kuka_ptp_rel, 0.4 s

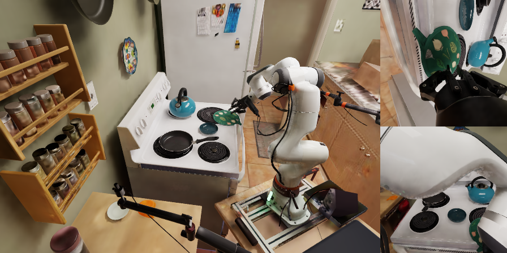R joints -28 18 7 -115 63 127 -33, 637 -90 55, 42 62 -66, 36 55 75, 27. Camera -442 732 847, 74 -34 -58, -41 -91 0

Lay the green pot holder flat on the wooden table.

PTP_REL {A1 -4.91, A2 2.22, A3 -1.75, A4 -0.20, A5 3.31, A6 -7.47, A7 -7.12}
GRIP(34.3)
